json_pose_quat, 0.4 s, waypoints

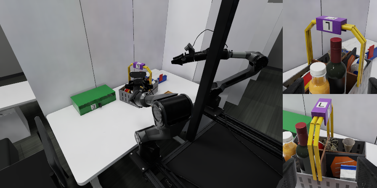R 249 -166 334, 84 46 -30, 48 -88 -2, 56. L 247 140 281, 75 -65 -13, -65 -76 0, 59. Camera -306 599 662, 64 -55 -54, -65 -76 0
{"right": {"position": [0.249, -0.166, 0.334], "rotation": [0.155, -0.782, -0.191, -0.572], "gripper": 0.056}, "left": {"position": [0.247, 0.140, 0.281], "rotation": [0.229, 0.705, -0.263, 0.617], "gripper": 0.059}}

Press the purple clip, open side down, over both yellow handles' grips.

{"right": {"position": [0.237, -0.175, 0.322], "rotation": [0.155, -0.770, -0.194, -0.587]}, "left": {"position": [0.247, 0.141, 0.281], "gripper": 0.060}}
